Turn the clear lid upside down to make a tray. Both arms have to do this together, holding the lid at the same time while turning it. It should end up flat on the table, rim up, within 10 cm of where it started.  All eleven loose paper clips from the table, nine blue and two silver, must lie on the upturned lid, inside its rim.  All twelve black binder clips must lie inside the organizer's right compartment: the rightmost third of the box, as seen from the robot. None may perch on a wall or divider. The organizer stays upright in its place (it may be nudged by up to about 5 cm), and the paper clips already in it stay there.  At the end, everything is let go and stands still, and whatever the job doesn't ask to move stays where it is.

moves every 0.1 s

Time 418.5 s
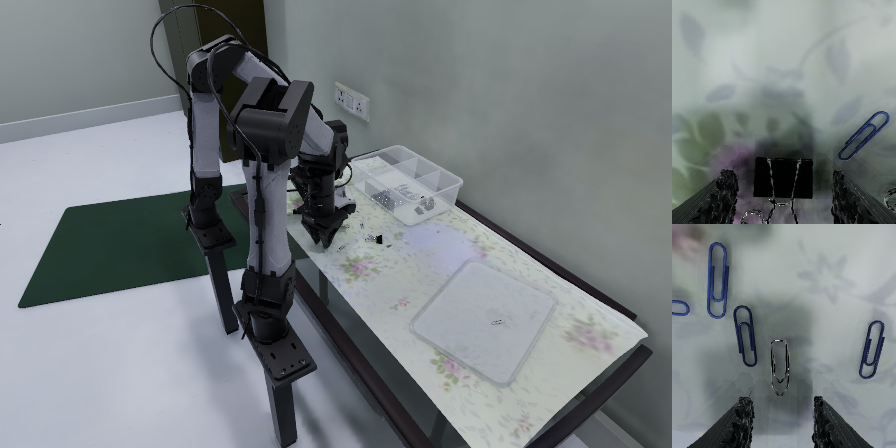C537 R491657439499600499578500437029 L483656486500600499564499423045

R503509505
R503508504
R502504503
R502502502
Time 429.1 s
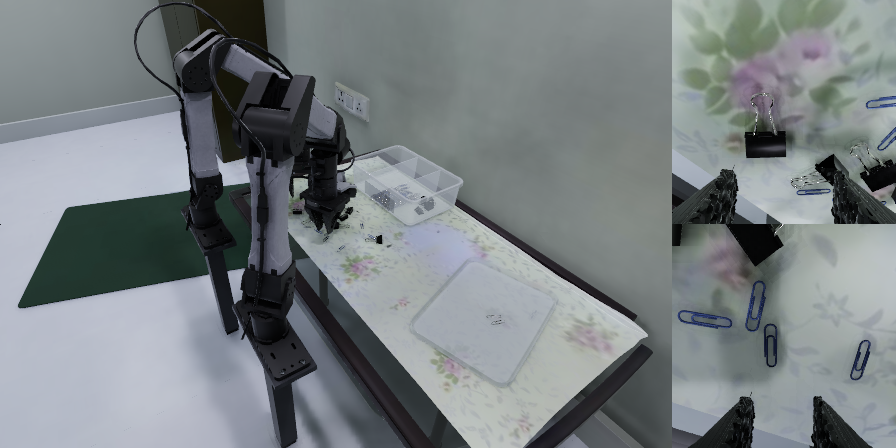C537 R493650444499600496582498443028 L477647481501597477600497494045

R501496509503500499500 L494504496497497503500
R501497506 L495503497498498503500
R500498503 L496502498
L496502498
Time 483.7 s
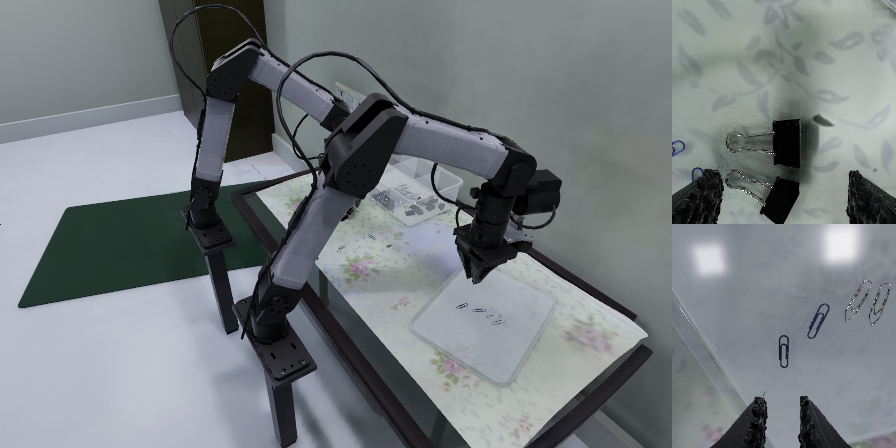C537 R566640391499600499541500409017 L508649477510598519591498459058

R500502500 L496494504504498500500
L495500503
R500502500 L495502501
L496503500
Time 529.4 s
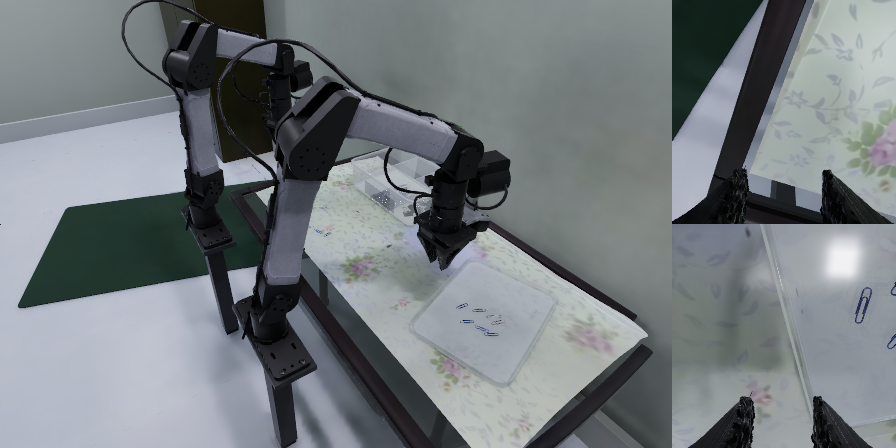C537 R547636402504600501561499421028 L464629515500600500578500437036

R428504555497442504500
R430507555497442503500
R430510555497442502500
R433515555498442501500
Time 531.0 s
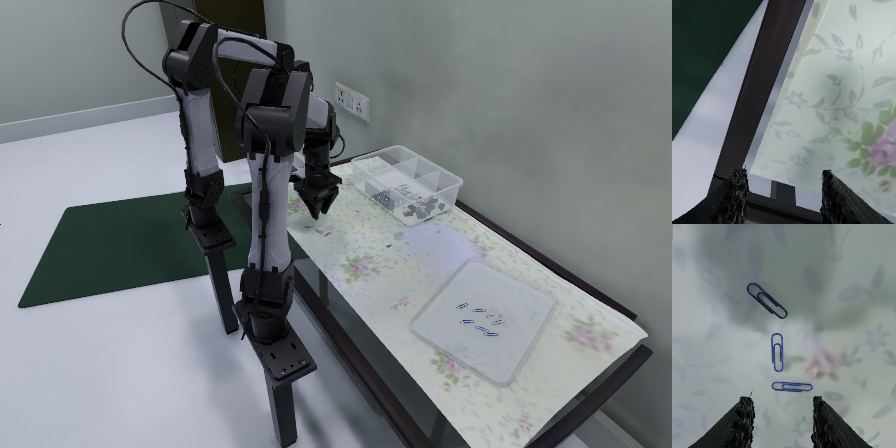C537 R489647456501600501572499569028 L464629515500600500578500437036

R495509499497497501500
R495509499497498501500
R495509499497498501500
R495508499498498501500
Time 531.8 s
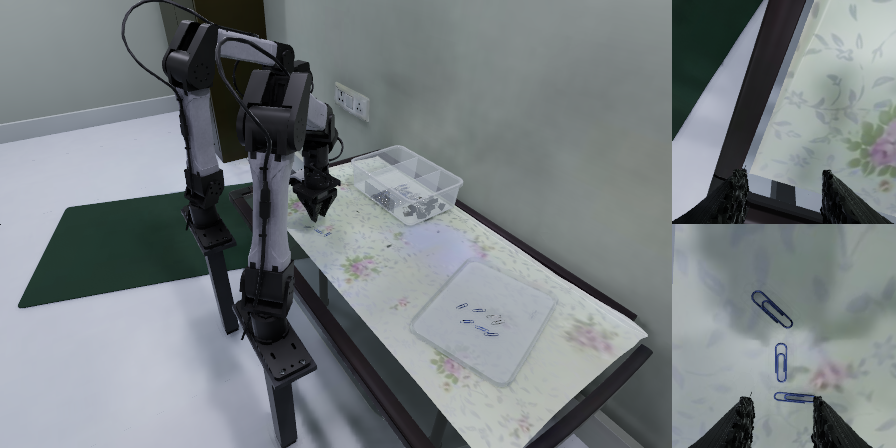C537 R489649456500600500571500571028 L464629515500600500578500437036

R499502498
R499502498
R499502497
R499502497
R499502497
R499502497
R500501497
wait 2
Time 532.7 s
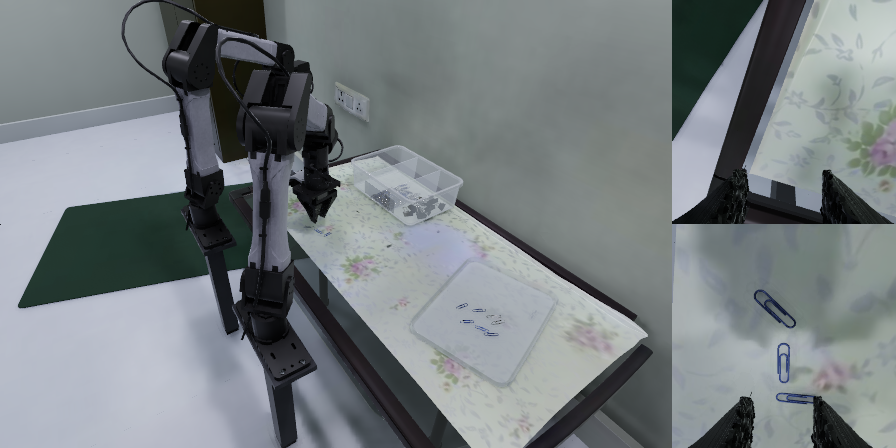C537 R488649456500600499571500571028 L464629515500600500578500437036

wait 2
R501508504501500499500
R501517508503500499500
R501523506502500499500
R500525503501500500500
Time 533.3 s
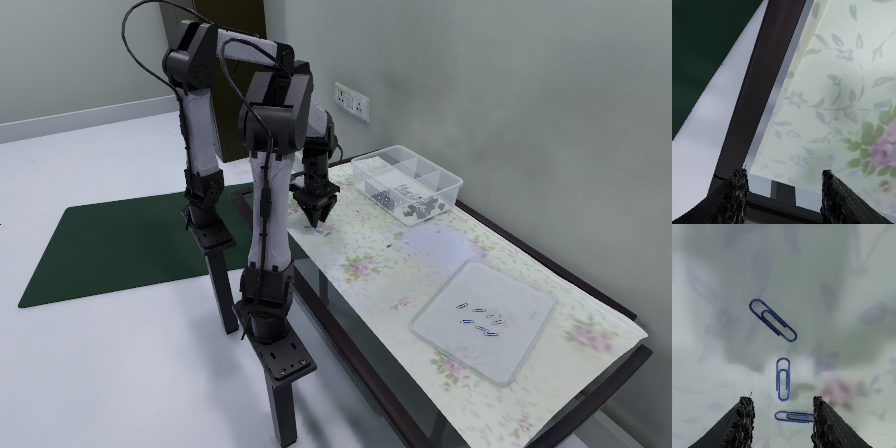C537 R488654456500600499570500571028 L464629515500600500578500437036

R500520502500500500500
R500515501
R500509502
R500505502
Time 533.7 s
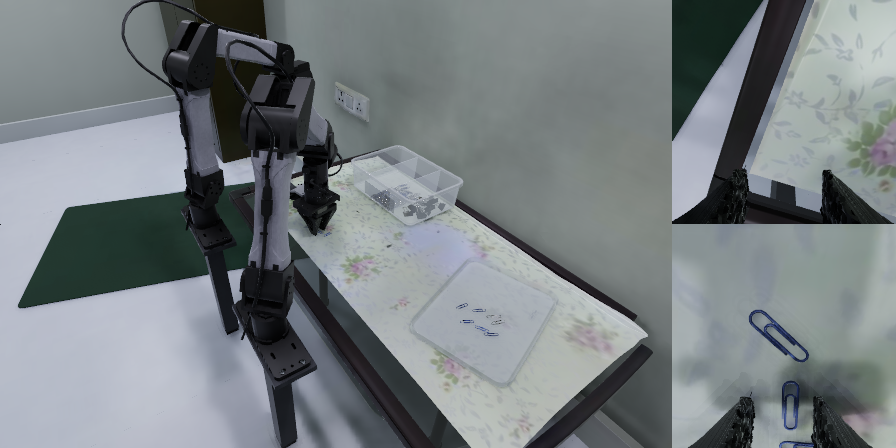C537 R488659455500600499570501571028 L464629515500600500578500437036

R500502504
R500502504
R500502504
R500502504
R500502503
R500502503
R500502504500500500471
R500502504500500500471
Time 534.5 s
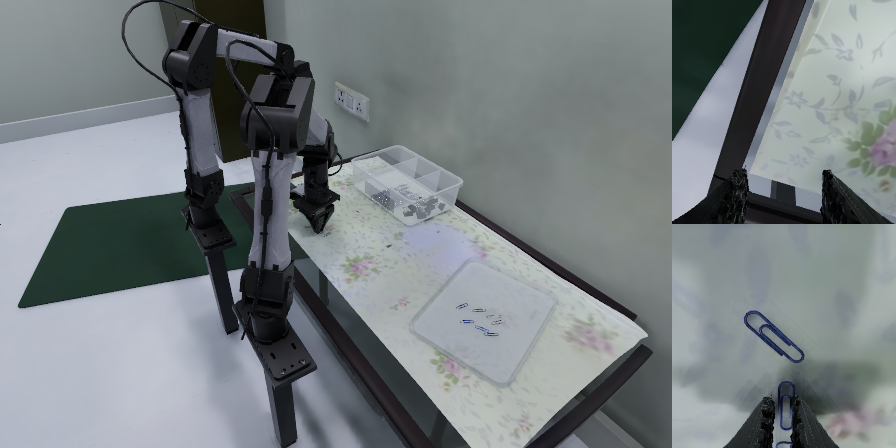C537 R488659455501600499570500571011 L464629515500600500578500437036

R500502502500500500489
R500502502500500500495
R500502502500500500495
R500502502500500500495
R500502502
R500502502
R500502502
R500502502
R497492491495501501495
R495482480490501502495
R498462487494505501495
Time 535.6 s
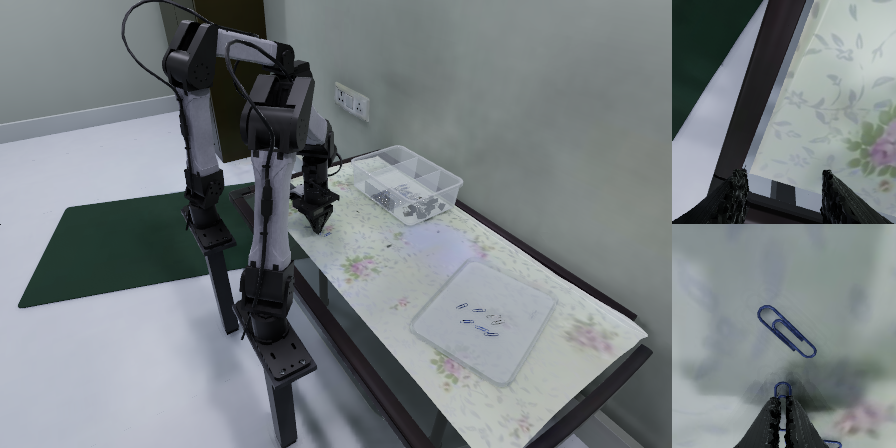C537 R488658454500600496570503571005 L464629515500600500578500437036

R503443499500509500495
R524441485504523499495
R543445463504536498495
R559456439502546499495
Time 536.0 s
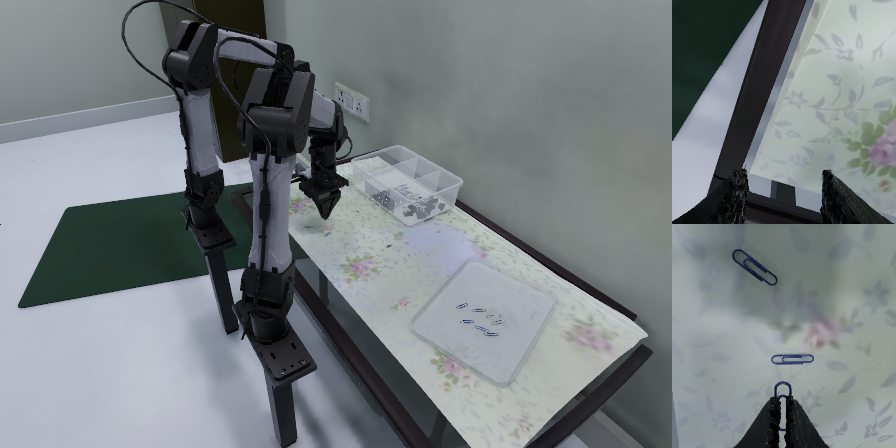C537 R496645451501600500583500555005 L464629515500600500578500437036

R563469427499551500495
R558479425498551501495
R556482429499551501495
R556485431500551500495
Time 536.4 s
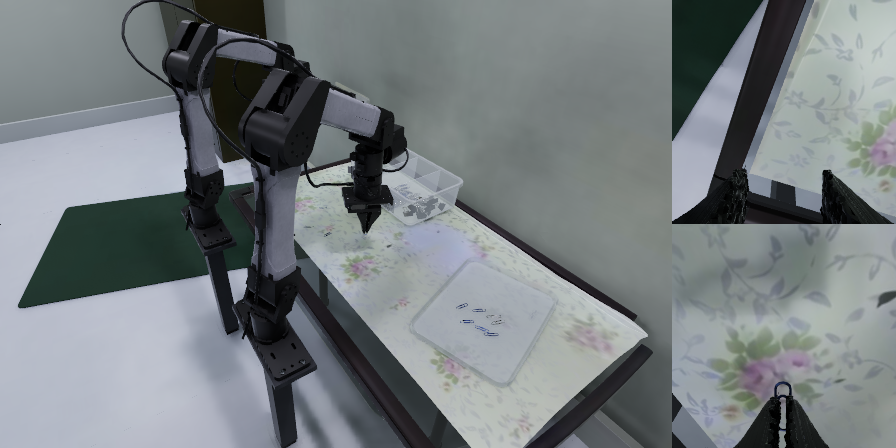C537 R519640429500600499600501504005 L464629515500600500578500437036

R556487432501552499495
R555491432501552499495
R555494433501552499495
R558498437501551499495
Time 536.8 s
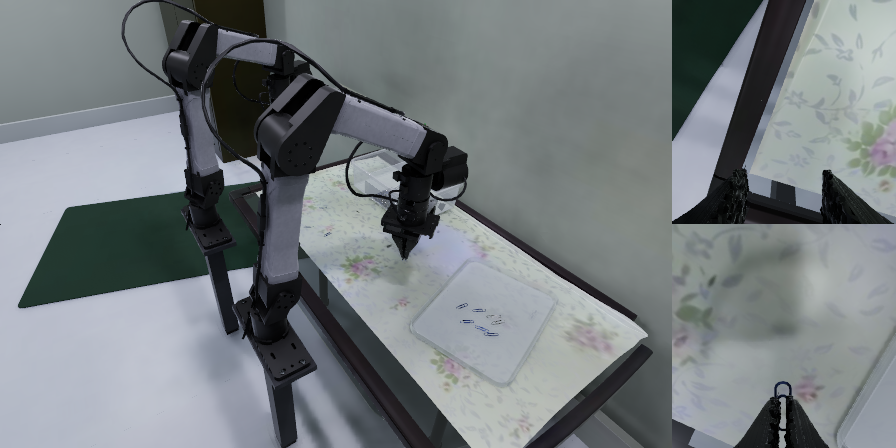C537 R538640406499600499587500451005 L464629515500600500578500437036

R561501440501550499495
R561505447501544496495
R561506453502538493495
R544514467501527494495
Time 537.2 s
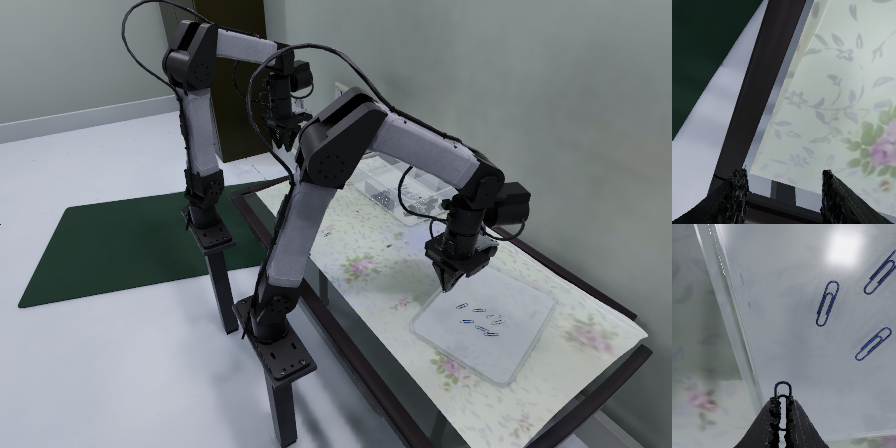C537 R555646389498600499559500419005 L464629515500600500578500437036

R530521478501519496495
R513520488501511498495
R505516493501507499495
R501508495501505499495
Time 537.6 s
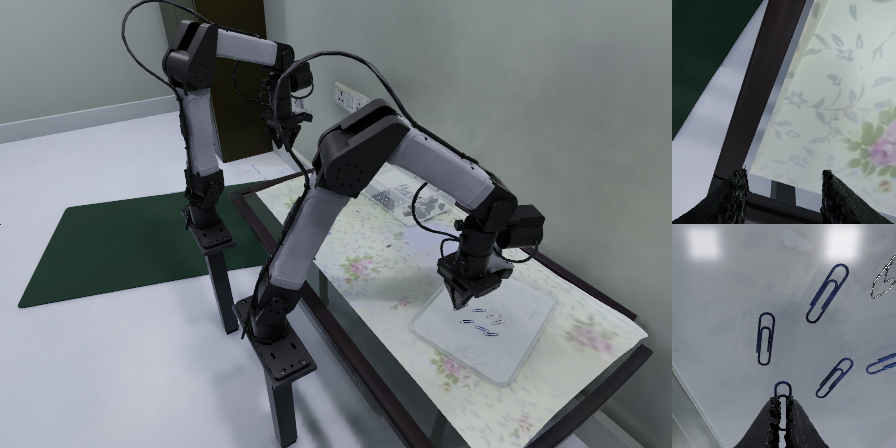C537 R559653385498600499551500414005 L464629515500600500578500437036

R501503495500505499495
R501500495500505499495
R501499495500504499495
R500499495500504499495
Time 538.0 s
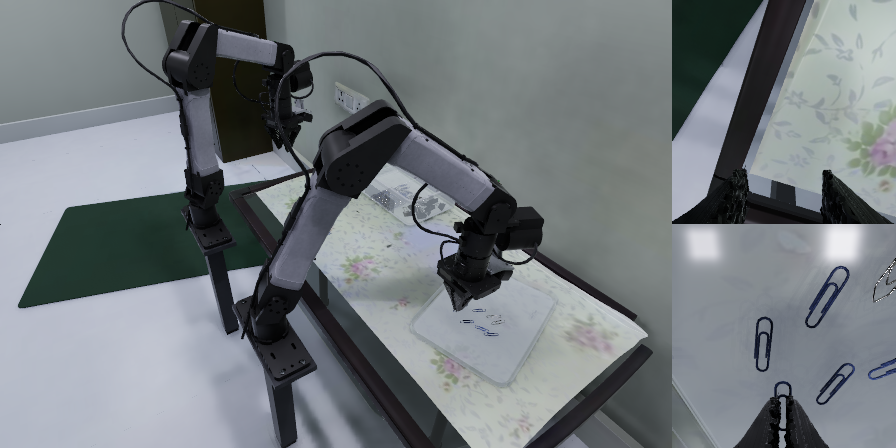C537 R559653385498600499550500414005 L464629515500600500578500437036

R500499495501504499495
R500498496501503500495
R500497497
R501497499
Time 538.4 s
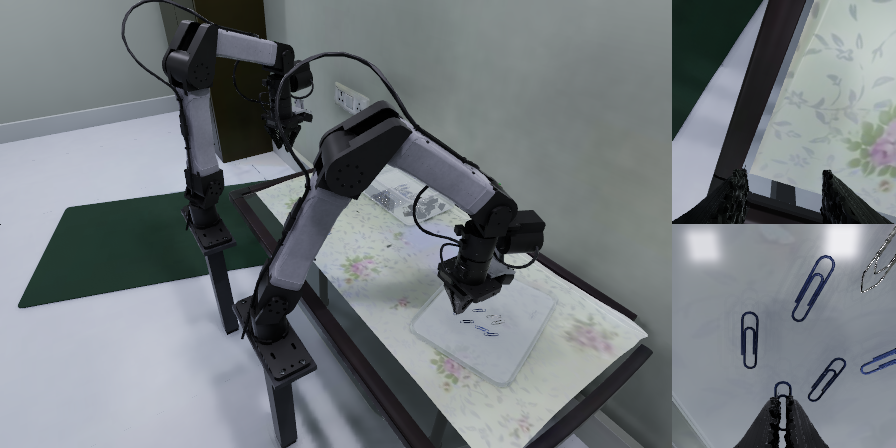C537 R559654384498600499548500412005 L464629515500600500578500437036

R501497500
R501497501
R501497501
R501497501
R501497501
R500497500
R501497501
R500497501
R501497500
R500497500
R500497500
R500497501
R500497501
R500497501
R501497500
R501497500
R501498500
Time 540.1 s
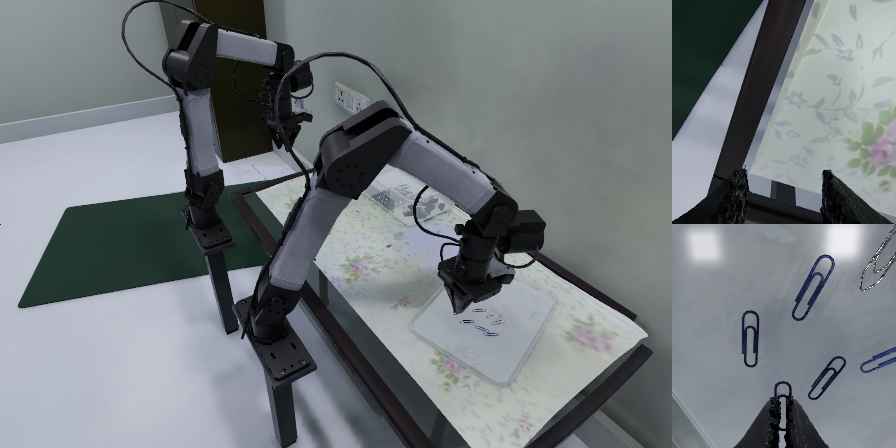C537 R559654384498600499548500412005 L464629515500600500578500437036

hold
hold
R493490499499501503524
R485481498499502506524
R488466505499504502518
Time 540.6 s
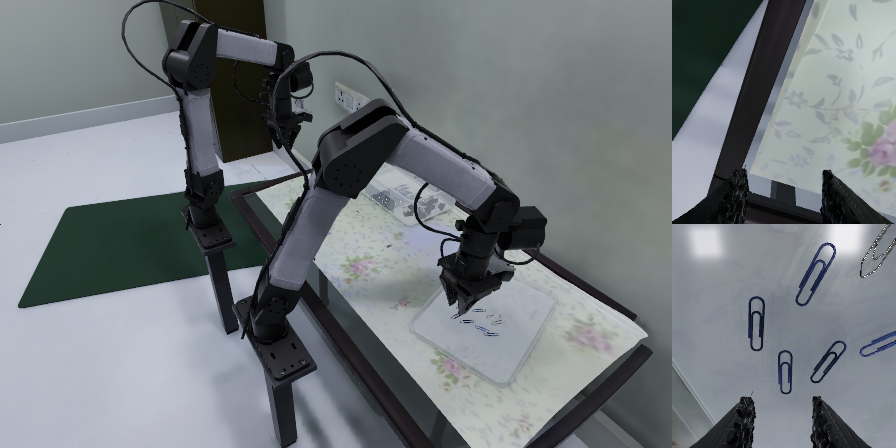C537 R558650384496600499547501412028 L464629515500600500578500437036

R494456512500506497500
R476464532500505497500
R456477550499502499500
R438492564499499503500
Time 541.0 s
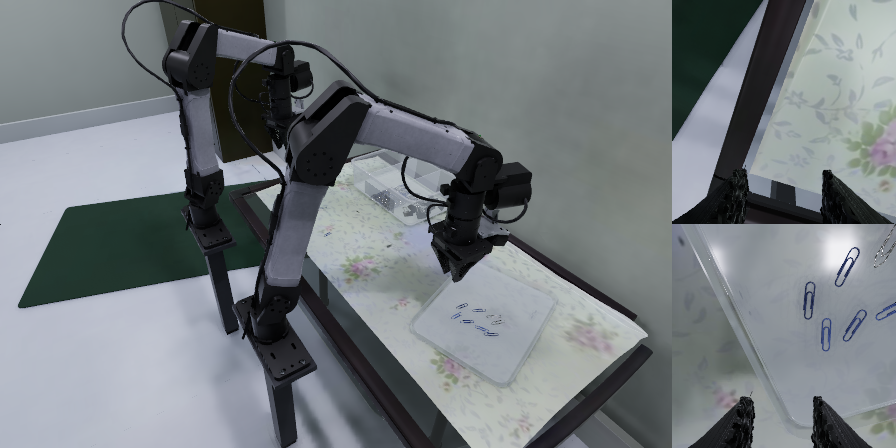C537 R555637391504600501545499411028 L464629515500600500578500437036

R431502565498499505500
R435509561499501504500
R437512559499502503500
R438517559499502502500
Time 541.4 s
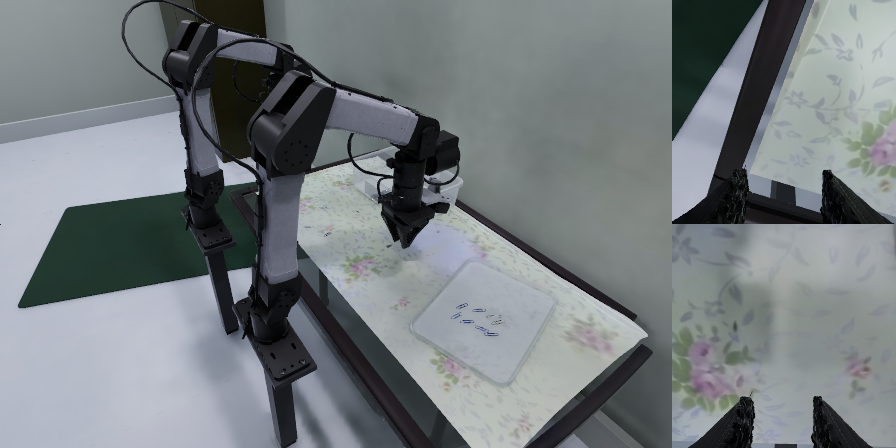C537 R531635417501600501553500415028 L464629515500600500578500437036

R440520561500502501500
R441525560500501500500
R444527560500500500500
R449530553499500500500
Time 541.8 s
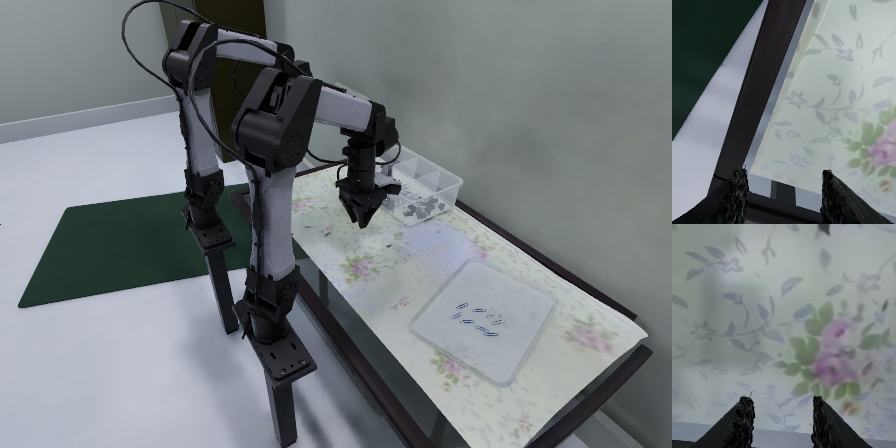C537 R510638436501600502560501420028 L464629515500600500578500437036

R454534548498499501500
R464533540497500501500
R471528537498500500500
R481521531500500499500
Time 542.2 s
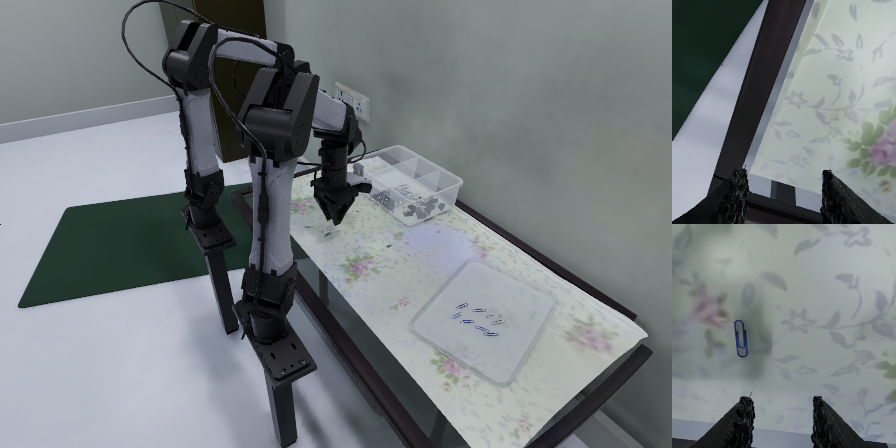C537 R497645447499600499563500422028 L464629515500600500578500437036

R486519525500500499500
R492516515
R496515510
R499514507
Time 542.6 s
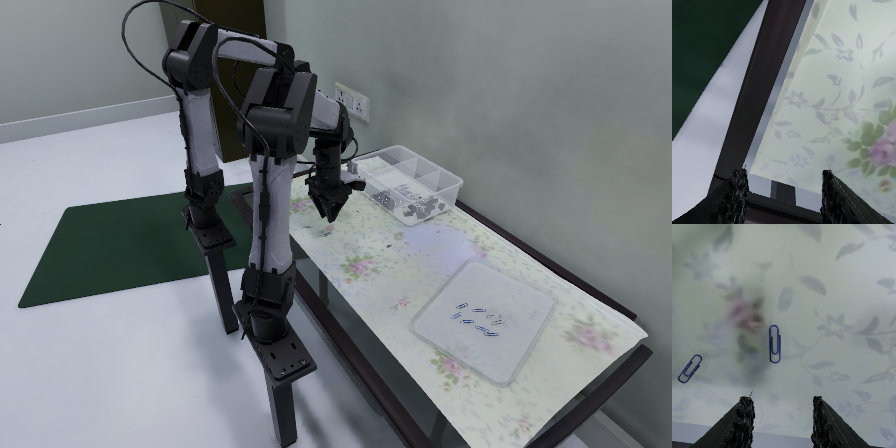C537 R495646451499600499563500423028 L464629515500600500578500437036

R499514507
R499514507
R499512506
R500507504
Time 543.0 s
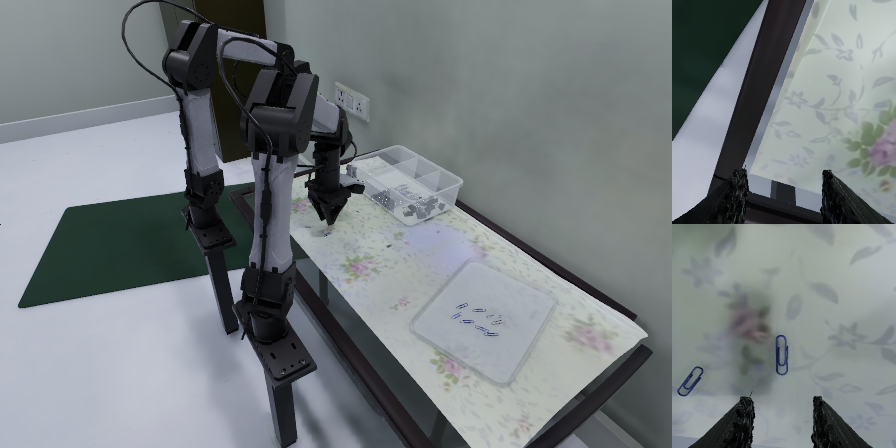C537 R494649452499600498563499422028 L464629515500600500578500437036

R501502502
hold
hold
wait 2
R502509502501499499500
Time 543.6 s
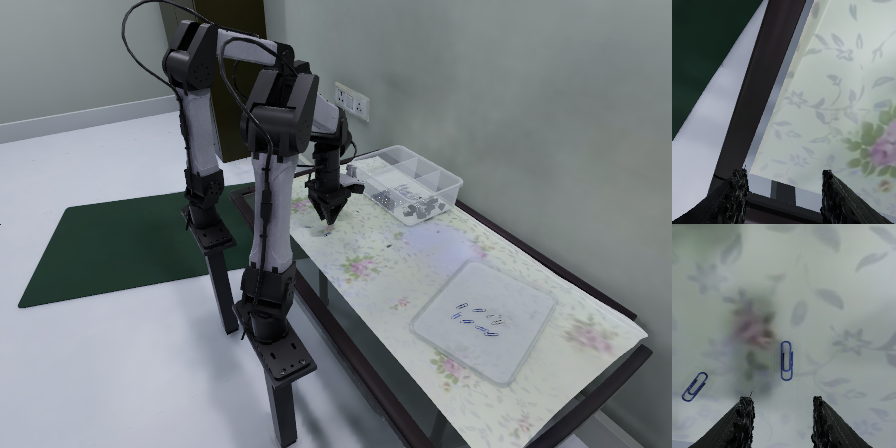C537 R494649453499600499563500422028 L464629515500600500578500437036

R504518506503499498500
R503525503501499499500
R501529496
R499526490496499500500
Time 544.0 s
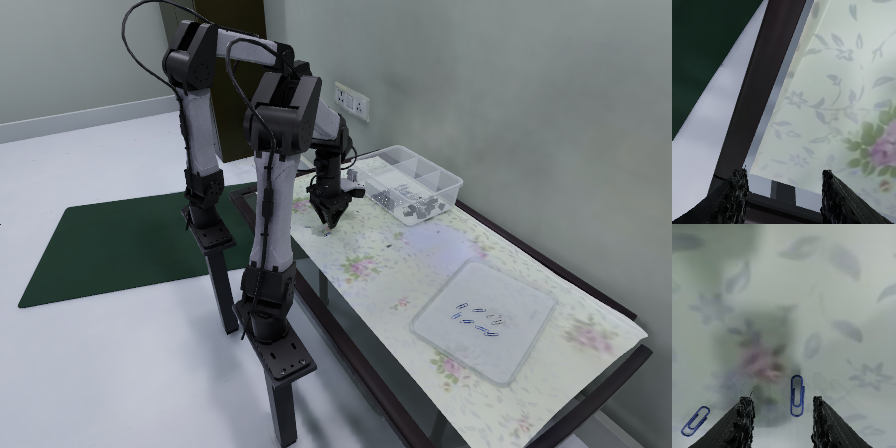C537 R495655455500600501563501422028 L464629515500600500578500437036

R498521489496499500500
R499514490497499500500
R499510491
R499508490
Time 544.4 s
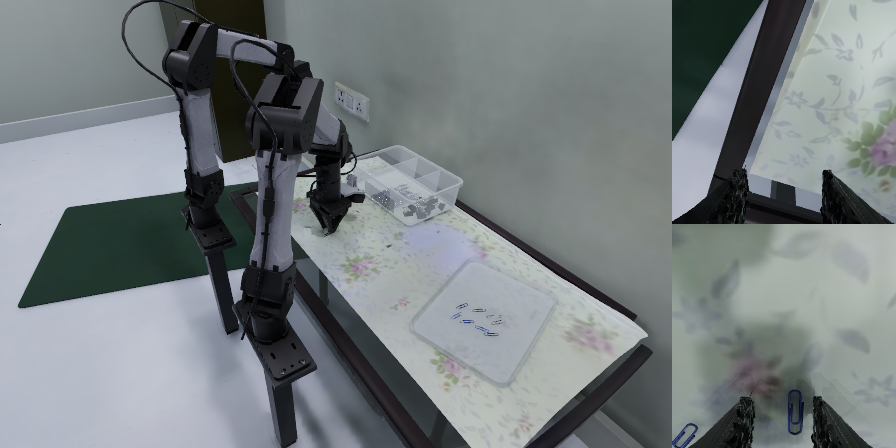C537 R495657455500600501563501422028 L464629515500600500578500437036

R499507490497499500500
R498508490497499500500
R498508489497499500500
R499506491497499500500
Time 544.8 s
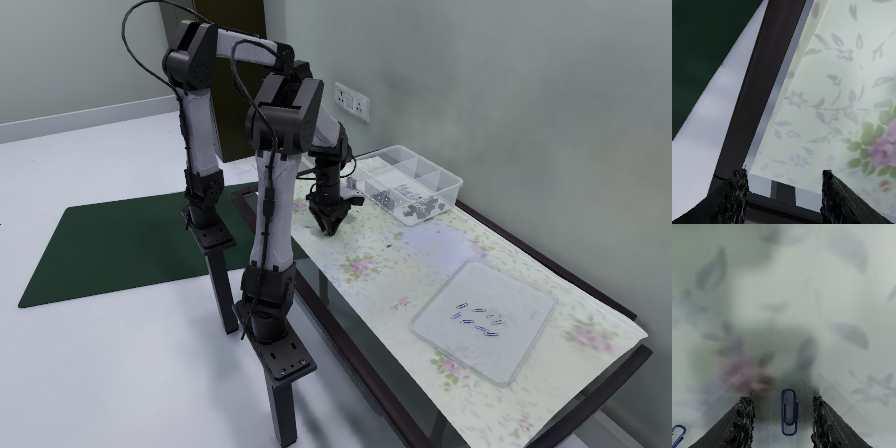C537 R495658453499600500563500422028 L464629515500600500578500437036

R500503495
R500502496
R500502496
R500502496499499500471
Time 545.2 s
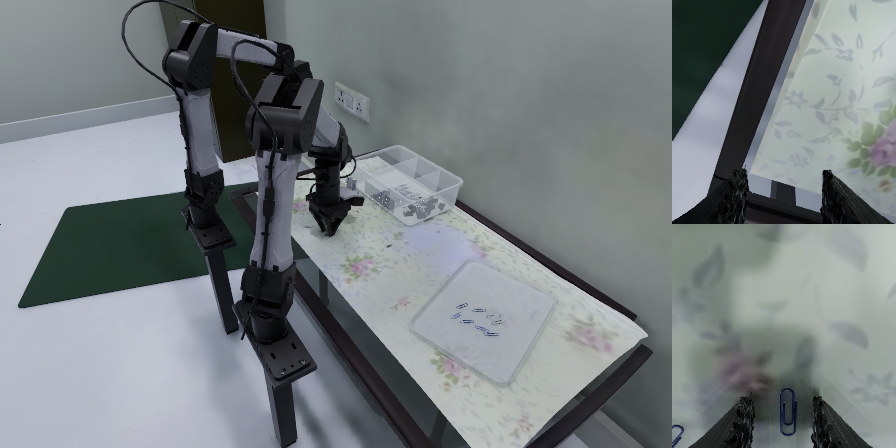C537 R495659453499600500563500422020 L464629515500600500578500437036

R500501497499499500471
R500502497499499500489
R500501497499499500495
R500501497499499500495
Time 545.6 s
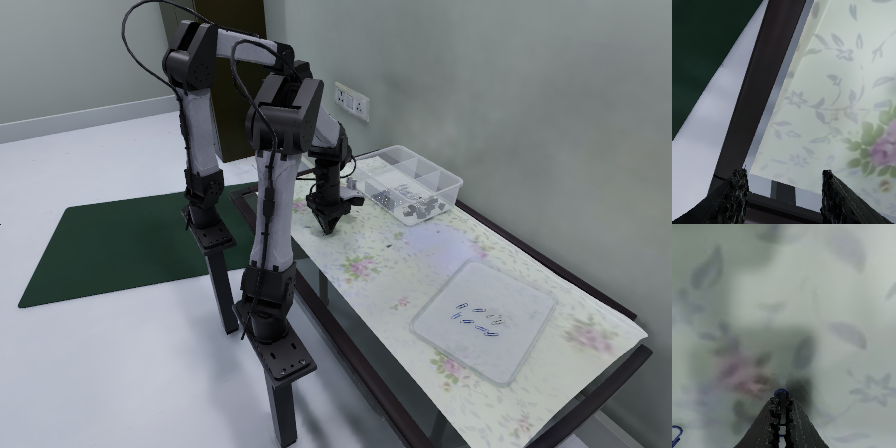C537 R495659453500600500563500422005 L464629515500600500578500437036

R500501497499500500495
R500501497
R500501497
R500501497
R500501497
R496492487494500502495
R493483476489500503495
R497463483493499502495
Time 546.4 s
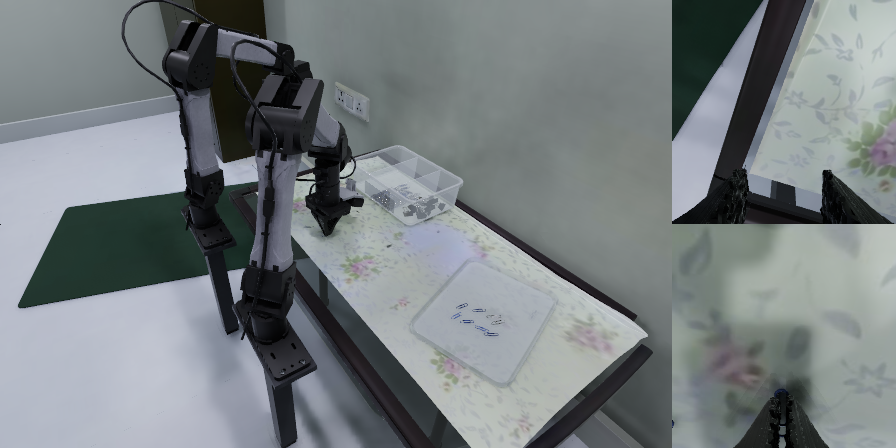C537 R494658450498600495563497423005 L464629515500600500578500437036

R502443495499499500495
R523438487505505498495
R540441469507511497495
R553455442503517498495
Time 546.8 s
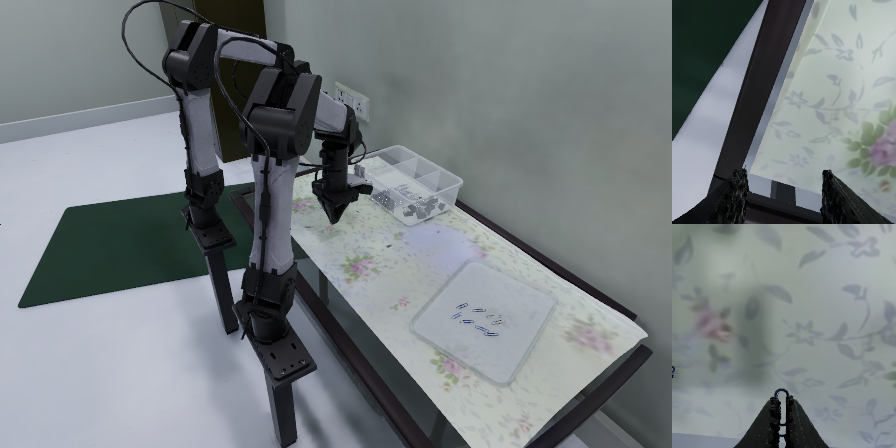C537 R498646448499600498561499421005 L464629515500600500578500437036

R555470428500519500495
R551480426498518500495
R550481430499517500495
R551482433500517499495
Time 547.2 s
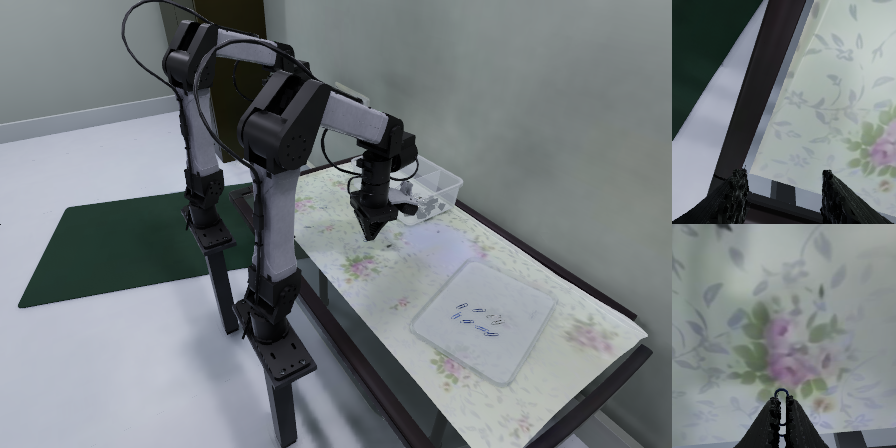C537 R520641422497600498536499407005 L464629515500600500578500437036

R552483433501518498495
R552486433501518498495
R553487434501519497495
R555490436500519497495
